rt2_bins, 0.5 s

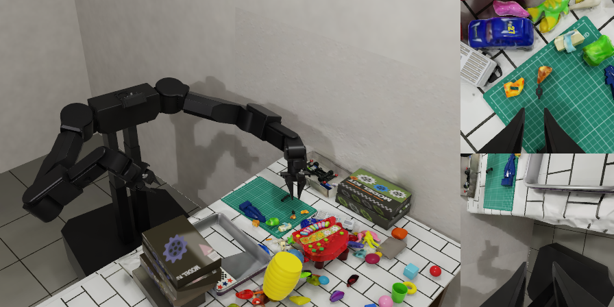R 515 -81 156, 22 64 -74, 28 -77 -58, 29. L 748 370 65, 39 -23 -89, -49 -87 1, 21. Base. Camera 1783 -622 1225, -68 46 -56, 56 83 0

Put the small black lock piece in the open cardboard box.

0 128 128 128 128 128 128 179 128 127 125 129 129 128 199 128 128 128
